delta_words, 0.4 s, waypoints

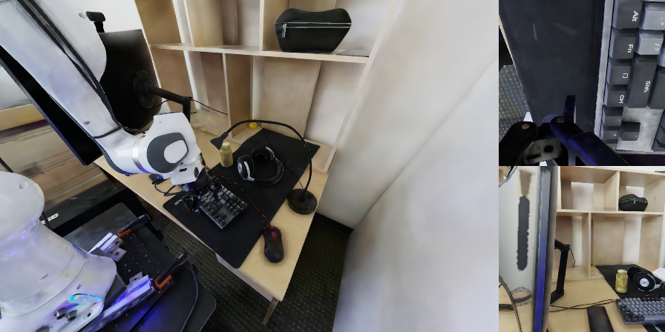R -151 500 352, 18 97 -16, 67 0 75, 73. Camera 554, 0 65 76, 100 0 0

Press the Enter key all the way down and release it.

R left 2 down 8 away 2 tipaway 0 close 1
